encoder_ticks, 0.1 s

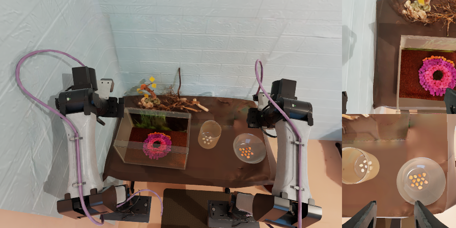R joints -11 77 90 -79 -5 -7, 284 -267 302, 42 1 -91, -3 -100 -3, 36. L joints 14 76 98 -81 6 10, 282 282 346, 52 2 -85, 3 -100 -1, 90. Camera -101 28 914, 55 3 -84, 6 -100 0
1928,2928,3078,1152,1990,1967,36,2202,2917,3165,1126,2111,2166,90

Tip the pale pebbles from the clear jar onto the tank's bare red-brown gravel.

1952,2962,3103,1129,1992,2060,35,2205,2938,3265,1100,2115,2144,90
